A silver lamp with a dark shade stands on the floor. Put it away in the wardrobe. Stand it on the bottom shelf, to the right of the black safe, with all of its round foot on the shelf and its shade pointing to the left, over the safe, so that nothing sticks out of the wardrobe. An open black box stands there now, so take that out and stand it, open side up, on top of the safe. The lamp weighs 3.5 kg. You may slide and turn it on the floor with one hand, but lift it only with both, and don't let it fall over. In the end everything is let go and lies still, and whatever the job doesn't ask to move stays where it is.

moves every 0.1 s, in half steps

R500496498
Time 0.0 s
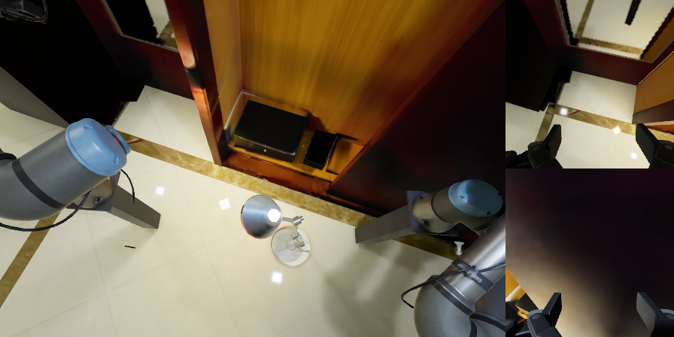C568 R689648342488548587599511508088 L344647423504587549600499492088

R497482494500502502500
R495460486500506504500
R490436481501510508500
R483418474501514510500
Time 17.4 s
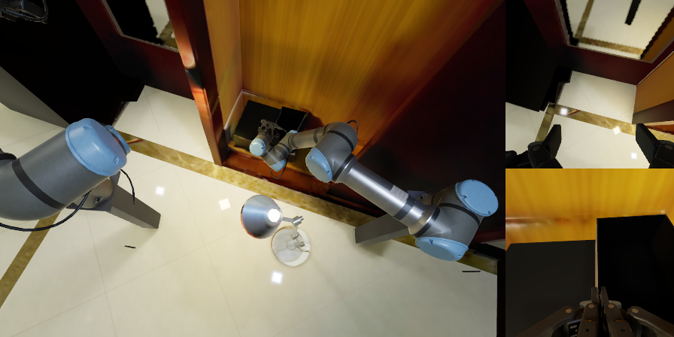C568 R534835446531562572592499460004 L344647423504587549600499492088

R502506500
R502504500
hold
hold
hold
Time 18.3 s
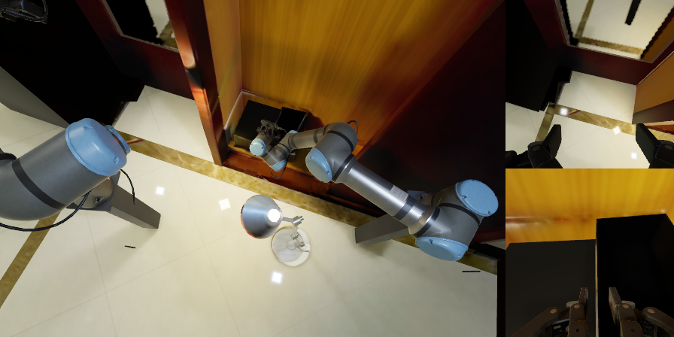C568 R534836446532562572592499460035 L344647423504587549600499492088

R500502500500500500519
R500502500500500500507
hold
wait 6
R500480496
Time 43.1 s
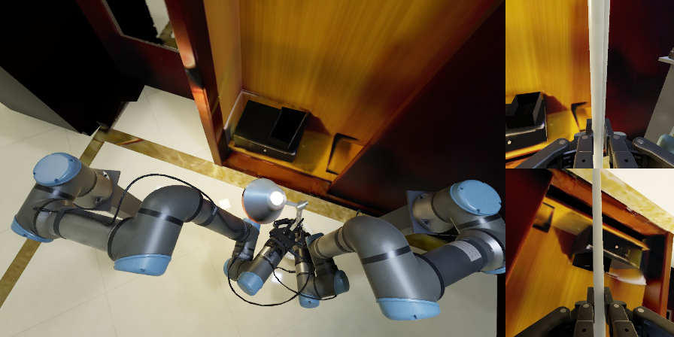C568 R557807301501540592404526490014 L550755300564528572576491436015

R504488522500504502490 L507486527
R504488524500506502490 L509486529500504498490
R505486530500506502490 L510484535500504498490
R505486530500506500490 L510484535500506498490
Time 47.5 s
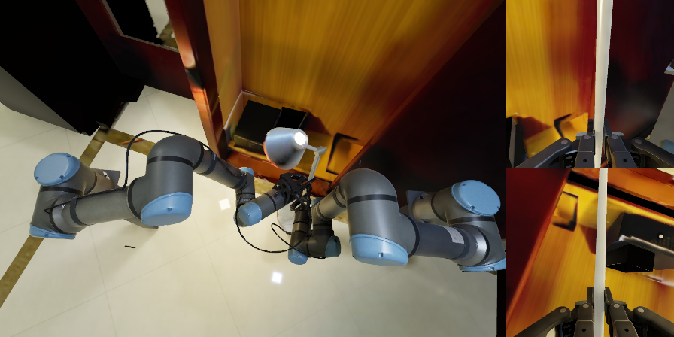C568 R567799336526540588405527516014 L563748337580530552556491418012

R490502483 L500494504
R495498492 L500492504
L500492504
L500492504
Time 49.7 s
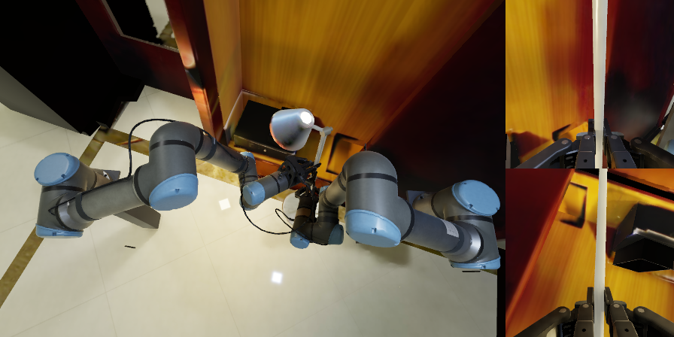C568 R574794350532541586406529521014 L569742351584527547551491414011

R507484531 L511476533504502498490
R507484531500504500490 L511478531502502496490
R504488520 L508482521
R506488520 L508480523502502496490
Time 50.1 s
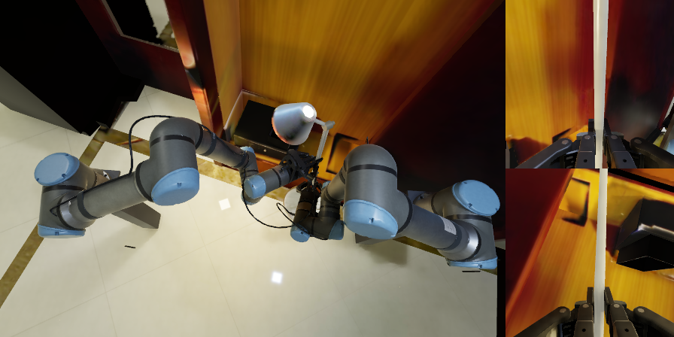C568 R576793354534541585407529523014 L570741355585526546550491414011

R506488521500502500490 L507480525
R509484531500504500490 L509478533502502498490
R509484533 L509478531502502496490
R509484531502504500490 L511476533
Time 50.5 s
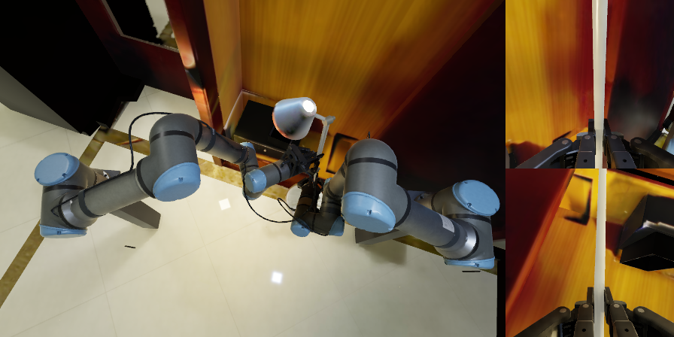C568 R578791359535541584408529525014 L572739360586525545548492413010

R507484531 L511476533504504496490
R509486529500504498490 L509478533
R509486531 L509478533
R509486531500504498490 L509478533502502496490
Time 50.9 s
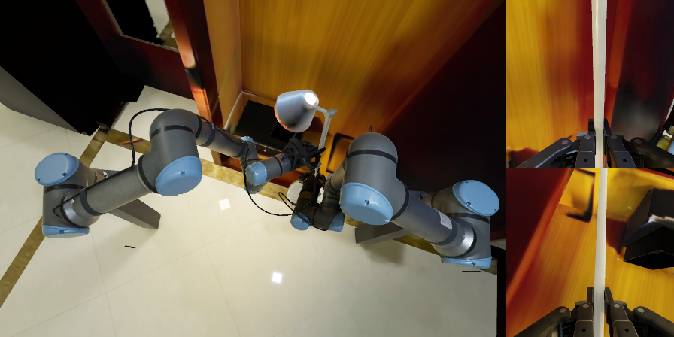C568 R579789364538541583408530526014 L573737365587524544546492412011

R509484531 L509478533
R507486527502504500490 L509478529502504496490
R507488529 L507480529
R507492531500504500490 L509484531504502496490
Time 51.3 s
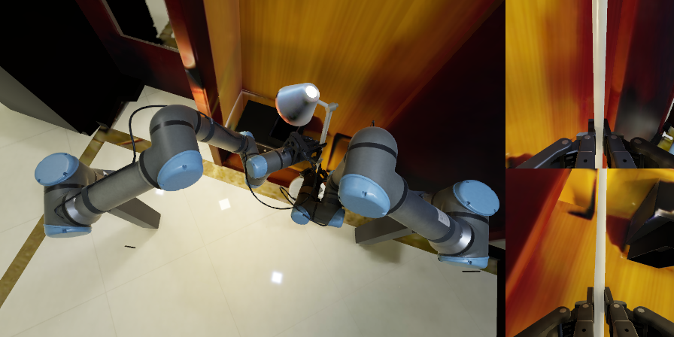C568 R581788369539541582409530528014 L575736370588523542545492411011

R508492535 L509484533504502496490
R509496531500504498490 L509488533
R509496531500504498490 L507488533502504498490
R511496533 L507488533
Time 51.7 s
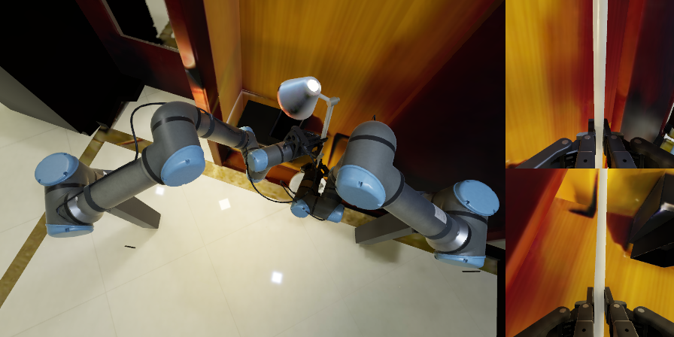C568 R583787375541541581410531530014 L576735375589522541543493410011

R509496525500504498490 L507488527
R507498525 L507488525502502496490
R507498525 L507490527
R507496533502502500490 L508488535
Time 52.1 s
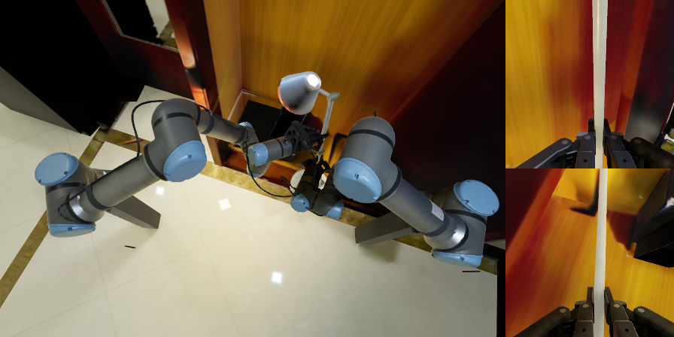C568 R584787379543541580411532532014 L577735380590521539541493409011

R509496533 L509488533504502496490
R509498533500504500490 L510490535
R509498533 L510490535
R507498529500504500490 L507490531502502498490
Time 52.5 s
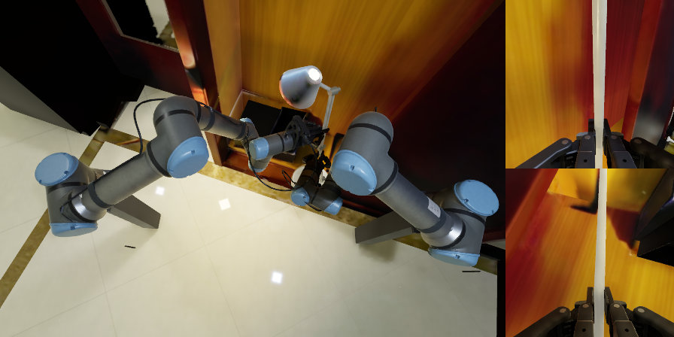C568 R586787385544541580411531533014 L579735385590520539540493409011

R509498531 L509490531
R509498531 L509490533
R511498533 L512490535
R511498533 L512490535
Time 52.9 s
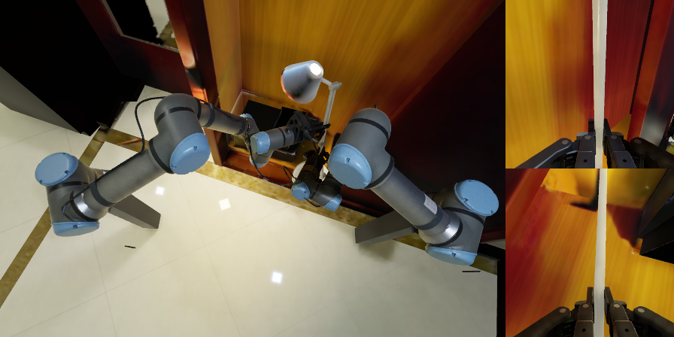C568 R588787390545541579412532534014 L580735390590520538540494408011

R511498533 L512490535
R511498533 L512490535
R509498529 L511490531
R509498529 L511490531
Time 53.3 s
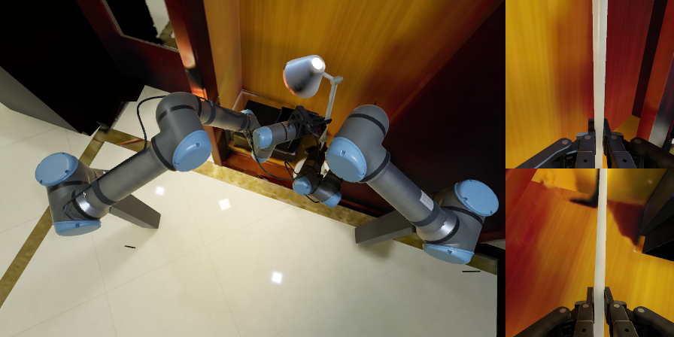C568 R590787396545541579412532534014 L582735396590520538540493408010

R509498529 L511490533
R511498533 L512490535
R511498533 L512488535
R511498533 L512488535
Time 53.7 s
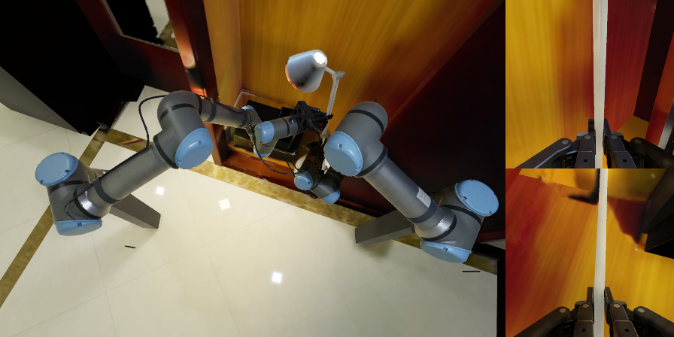C568 R592787401545541579412532534014 L584735401590520538540493408010

R511500533 L512488535
R511500529 L511490533
R509500529 L509488533
R511498529 L511488533
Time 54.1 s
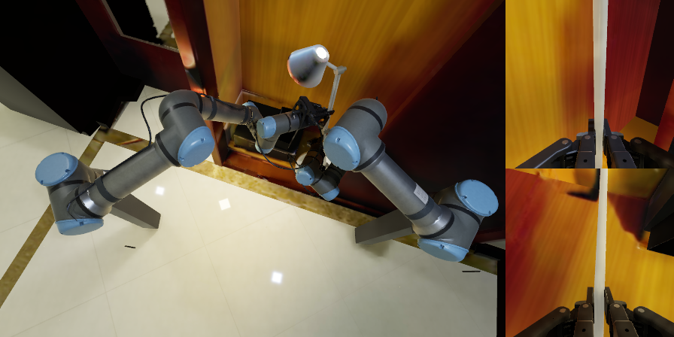C568 R593787407545541579412532534014 L586735406590520538540493408010

R511498533 L512488535
R511498533 L512488535
R511498533 L512488535
R511498533 L512486535
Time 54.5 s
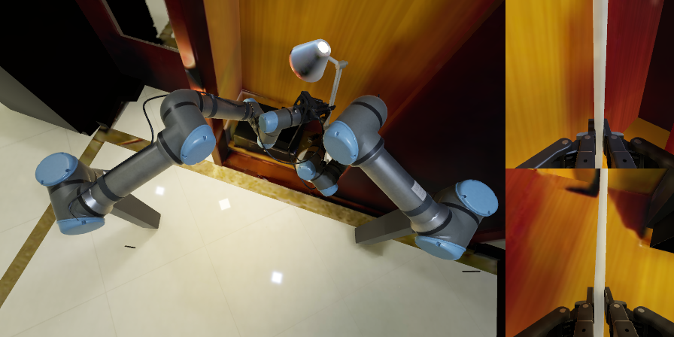C568 R595787412545541579411532534014 L588735411590520538540493408010

R511498529 L511486533
R509498529 L509488533
R509500531 L511488533
R511498533 L512488535
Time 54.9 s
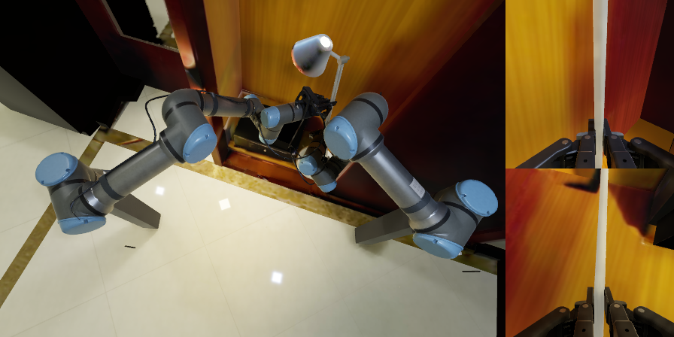C568 R597787418545541579412532534014 L590735417590520538540493408011

R511498533 L512488535
R511498533 L512486535
R511500533 L510488535
R511498529 L509486531
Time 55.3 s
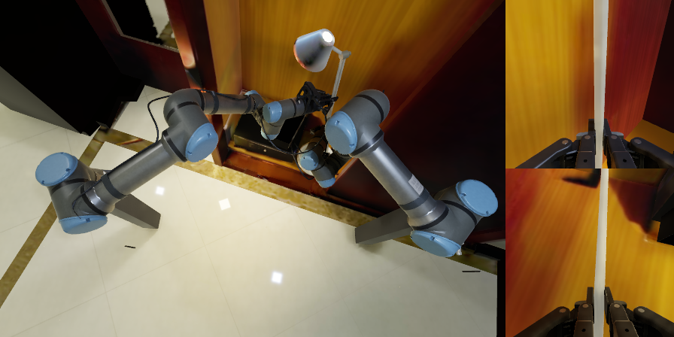C568 R599787423545541579411532534014 L592735422590520538540493408011

R511500525 L509488529
R508502523 L509490527
R506504523 L509492525
R506502521 L506490523
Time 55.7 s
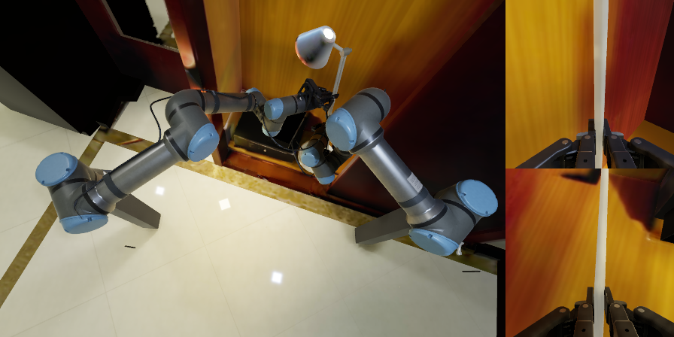C568 R600788427545541579412532534014 L594736427590520538540493408010

R506502520 L506488521
R506502516 L506488520
R506502516 L504490518
R505500510 L503488514
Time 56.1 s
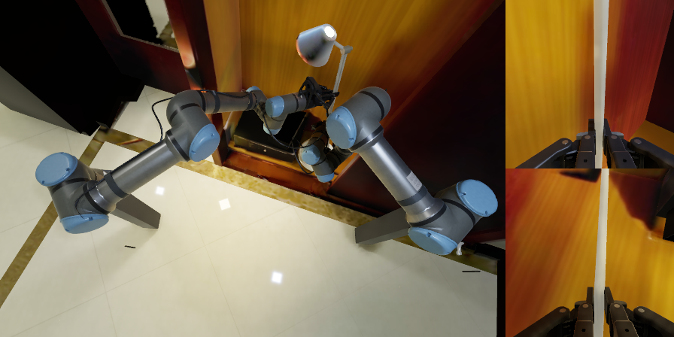C568 R601789430545541579412532534014 L595737429590520538540493408010

R503502508 L501490510
R503504506 L503492510
R503506506 L501494510
R503506508 L503492510
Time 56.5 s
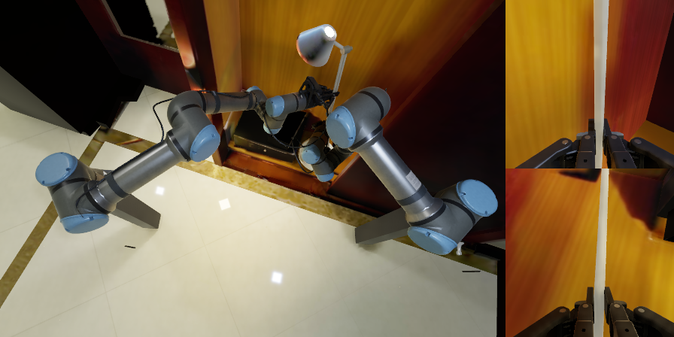C568 R602790431545541579412532534014 L595738430590520538540493408010

R503506506 L501492510
R503504506 L501492510
R502504504 L501490508
R500502504 L501488508
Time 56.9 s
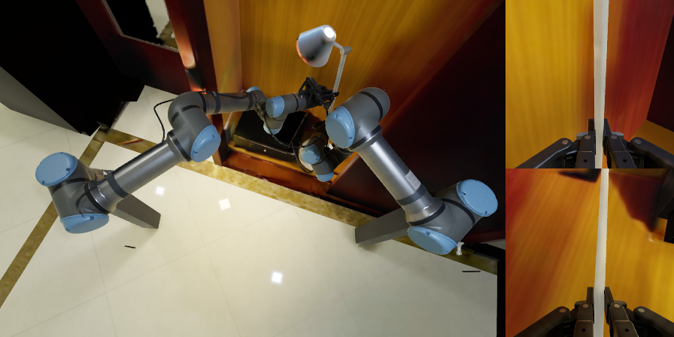C568 R602791431545541579412532534014 L595739431590520538540493408010

R500502504 L501488506
R500502502 L501488506
R500502502 L499490506
R500504502 L501490506
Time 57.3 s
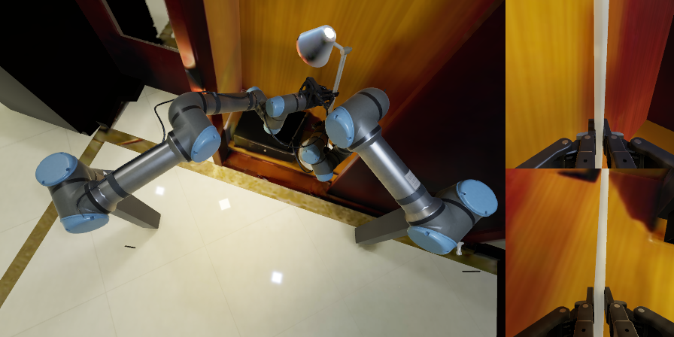C568 R602792432545541579412532534014 L595739431590520538540493408010

R500504502 L498492504
R500504500 L500492504
R500506500 L498494504
R500508500 L498496504
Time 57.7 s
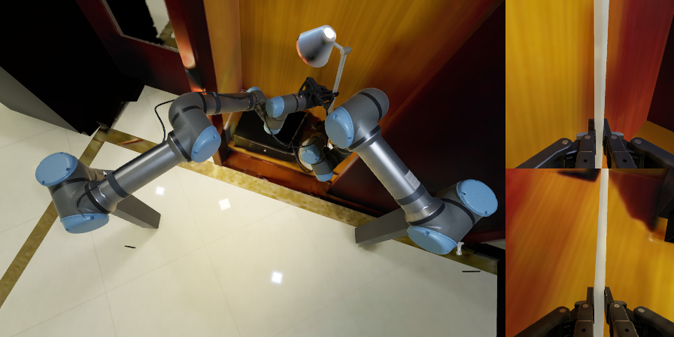C568 R602792432545540580412531535014 L595739431591519538539493408011

R500510500 L498498504
R500508498 L498496504
R500510498 L500498504
R498512498 L500500504
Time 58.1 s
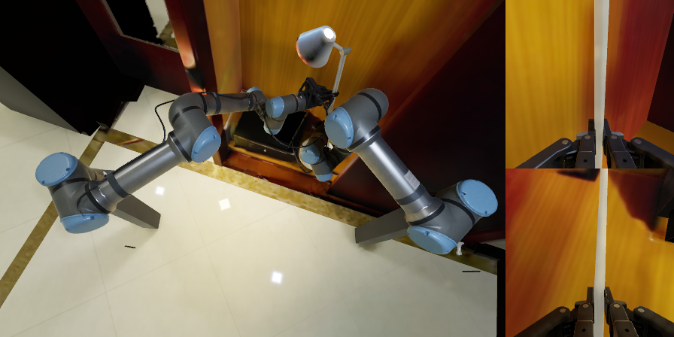C568 R602792432546540580412531535014 L595740431591519538539493408011

R498512498
R498512498
R498510498
R498510498
R498510498
R498510498
R498510498
R498510498
R498510498
R498510498496498498514 L498500502500500500517
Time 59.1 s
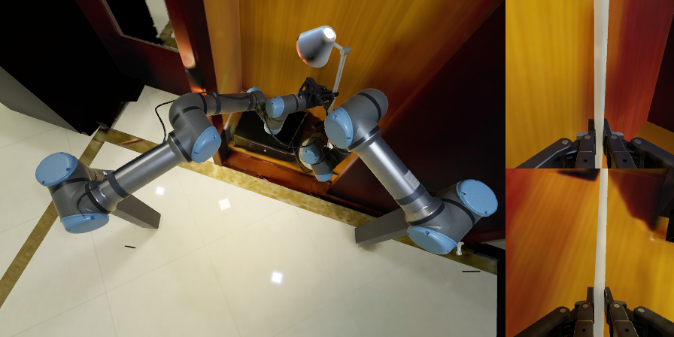C568 R602792432546540580412531535014 L595740432591519538540494408011

R498510498496498498512 L498500502500500500517
R498510498496498498512 L498500502500500500517
R500502498500500500505 L498500504500500500506
hold
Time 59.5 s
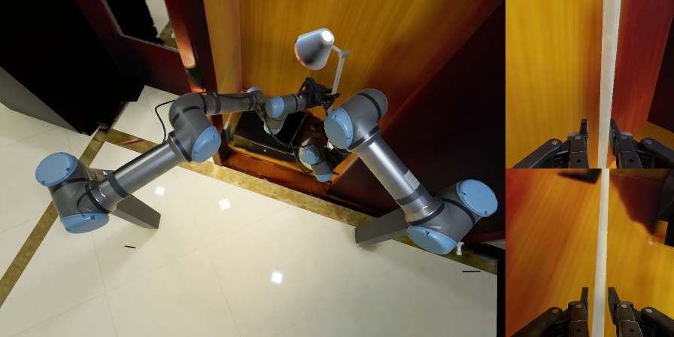C568 R602793432546541579412532534026 L595740432591519538539493408027

hold
hold
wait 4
R500500500500500500531 L500500500500500500530
R500500500500500500531 L500500500500500500530
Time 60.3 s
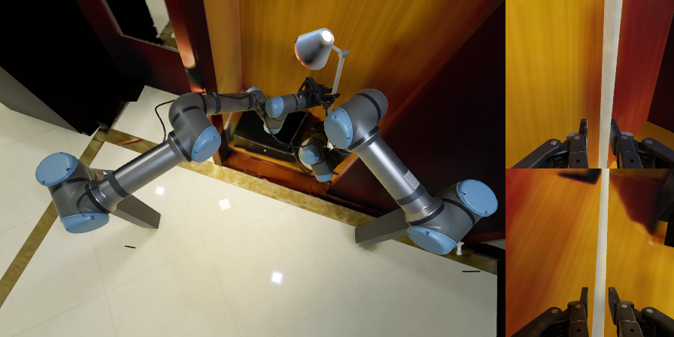C568 R602794432546541579412532534034 L595740432591519538539493408035

R500500500500500500530 L500500500500500500529
R500500500500500500517 L500500500500500500515
hold
hold
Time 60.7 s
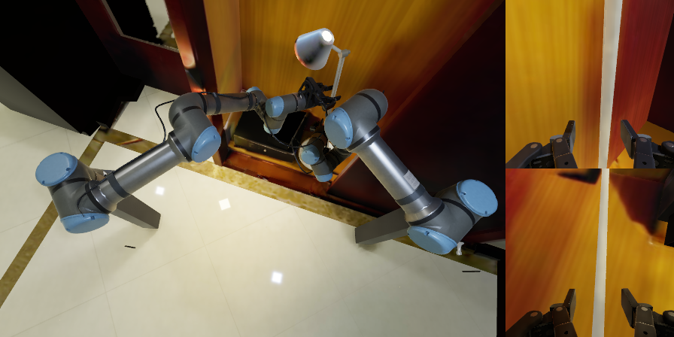C568 R602794432546541579412532534057 L595740432591519538539493408058

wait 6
R495494492 L491496493500500500505
R490486483 L482492486500500500505
R486480477 L476486480
R484478478 L476484480
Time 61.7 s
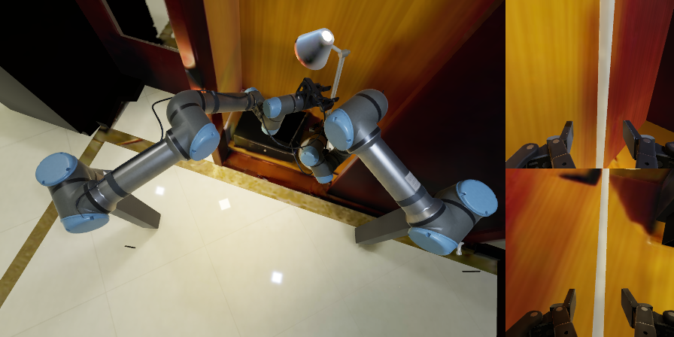C568 R601792429546541579412532534057 L592738430591519538539493408062

R488484483 L482488484
R488482483 L484486481
R490480483 L486484479
R486476479 L483482476
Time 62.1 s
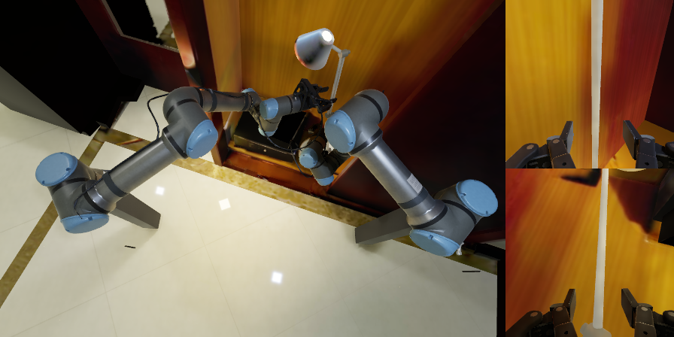C568 R599789425546541579412532534057 L589736427591519538539494408062

R488476479 L483480476
R486476479 L483482474
R488476479 L483480474
R488480485 L488484479
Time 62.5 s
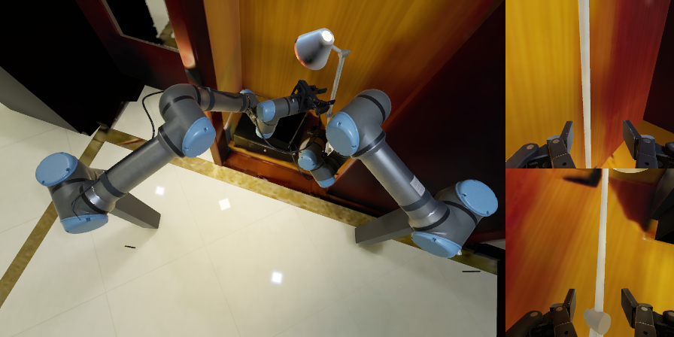C568 R597785421546541579412532534057 L586733423591519538539494408062

R481460468500500502522 L476470460500500500517
R471442451500500500522 L464456439500500500517
R468432441502500500521 L461448428500500500516
R471440453502500500508 L468450439
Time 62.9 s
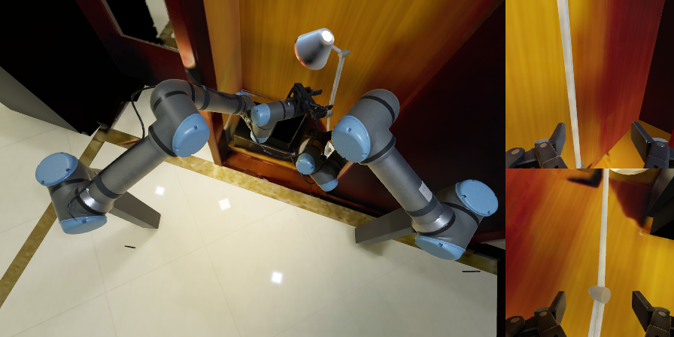C568 R592776413546540579412532534079 L580726413591519538539494408079

R476446458 L473458446
R476446458 L473458446
R485466473 L484472465
R493482489 L494486482
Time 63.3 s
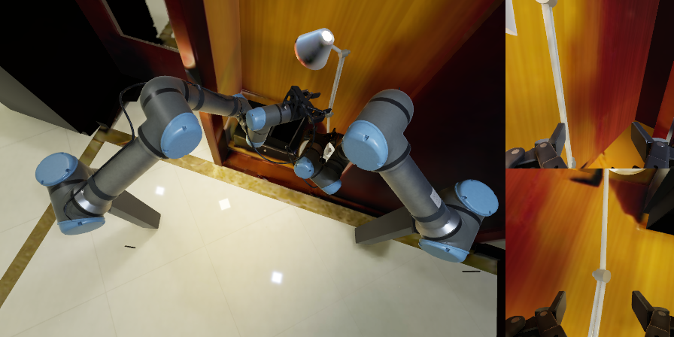C568 R589768407545540579412532534079 L576720406591519538539494408079

hold
hold
hold
hold
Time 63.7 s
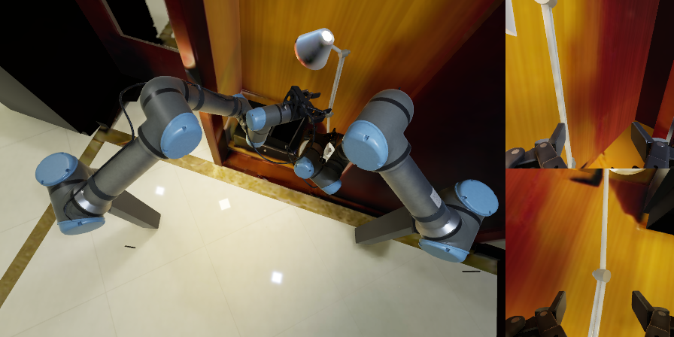C568 R589768407545540579412532534079 L576720406591519538539494408079

hold
hold
hold
hold
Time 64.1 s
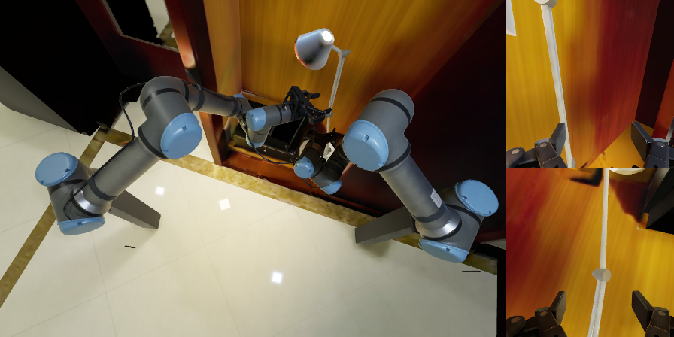C568 R589768407545540579412532534079 L576720405591519538539494408079

hold
hold
hold
hold
